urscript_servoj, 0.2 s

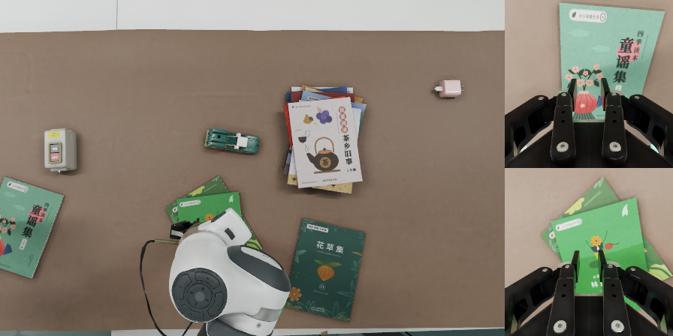R joints 33 17 21 -110 -17 138 74, 409 122 107, 21 13 -97, -13 -98 -16, 26. L joints 6 1 20 -126 -5 120 47, 439 656 104, -7 -10 -99, -25 -96 11, 31. Camera 455 11 861, 11 0 -99, -1 -100 0
servoj([0.5695, 0.3000, 0.3648, -1.9129, -0.2993, 2.4035, 1.2854]) # right
rq_move(181) # right
servoj([0.1078, 0.0091, 0.3519, -2.1954, -0.0790, 2.1016, 0.8229]) # left
rq_move(164) # left

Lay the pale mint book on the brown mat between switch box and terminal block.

servoj([0.6590, 0.4246, 0.3474, -1.7663, -0.3978, 2.3905, 1.4075]) # right
rq_move(178) # right
servoj([0.1282, 0.0352, 0.3691, -2.1979, -0.1162, 2.1324, 0.9121]) # left
rq_move(163) # left
